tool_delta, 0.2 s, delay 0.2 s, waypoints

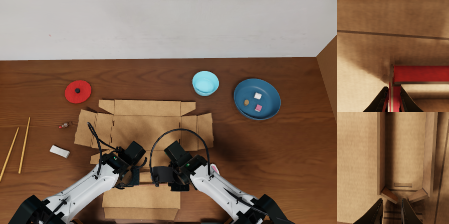R 20 865 105, -32 95 -5, -4 4 100, 17. L -143 871 106, 1 100 -2, 100 0 5, 9. Camera 896, 1 91 41, 100 -1 0

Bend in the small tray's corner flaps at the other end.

R514505462496501498513 L500500500499500501496
